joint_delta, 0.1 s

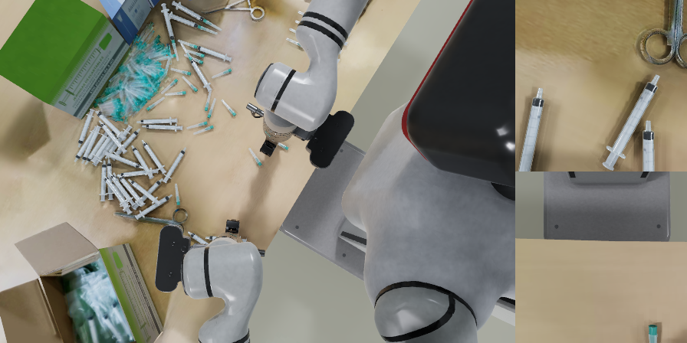R joints 80 116 -149 -76 -113 -77 91, 217 22 18, 0 0 -100, -2 100 0, 13. L joints -11 -89 124 119 138 94 -259, 180 247 18, 1 0 -100, 45 -89 0, 18. Camera 182 154 754, 4 -8 -100, -85 -53 1

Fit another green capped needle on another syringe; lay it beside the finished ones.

R491510491512492513497499 L505495507483509483509499
